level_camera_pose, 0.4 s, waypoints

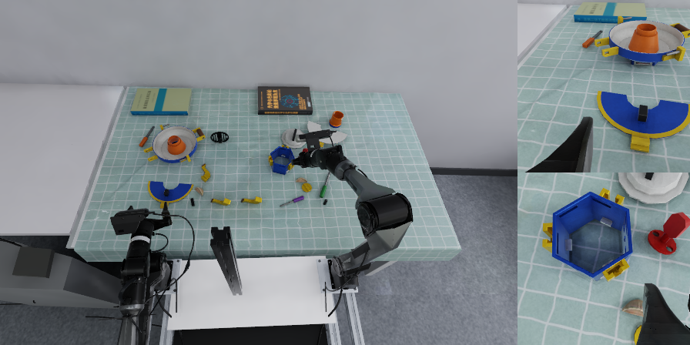R 187 835 571, -12 84 54, 98 1 22, 25. L -343 823 364, -16 36 92, 99 5 15, 100. Camera 968, 1 85 52, 100 -2 0
R547709393488584554598501522025 L414706341484536592599505515100

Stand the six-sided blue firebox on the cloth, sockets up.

R541717400488587548597500525024
